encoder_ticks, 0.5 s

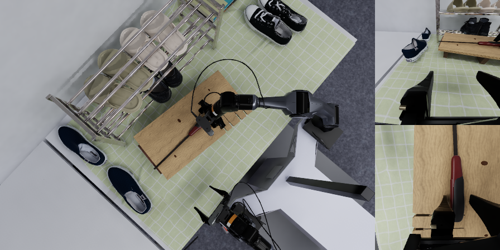R joints 39 130 -119 11 66 -49, 391 65 115, 14 30 -94, 99 -10 11, 52. L joints -1 -1 2 10 25 -11, 172 316 124, 92 7 -39, 8 -100 0, 100. Camera 328 259 1358, 8 -10 -99, -75 -67 1
2491,3526,699,2169,2794,1493,52,2037,2042,2073,2157,2329,1927,100

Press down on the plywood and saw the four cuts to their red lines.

2491,3529,706,2170,2786,1491,0,2037,2042,2073,2157,2329,1927,100
